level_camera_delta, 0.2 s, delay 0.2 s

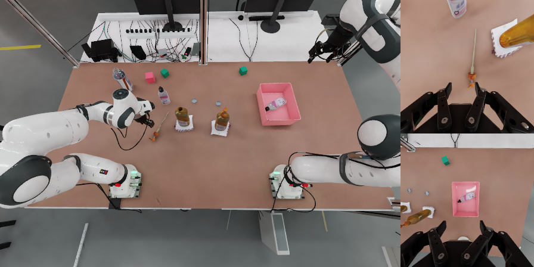R 577 579 599, -1 100 -2, 100 1 4, 89. L -368 908 413, 0 100 3, 93 1 -37, 65. Camera 1051, -1 93 36, 100 1 0

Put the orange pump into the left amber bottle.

L516537481500505499501
